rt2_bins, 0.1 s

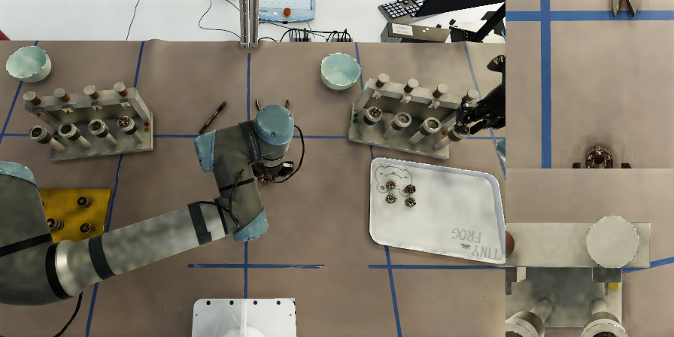R 553 -602 142, 0 -1 -100, -22 -97 0, 39. L 451 -63 37, 0 0 -100, -1 -100 0, 39. Camera 186 -21 802, 35 0 -93, 0 -100 0

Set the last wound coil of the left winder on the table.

0 128 128 128 128 128 128 140 128 128 128 128 128 128 141
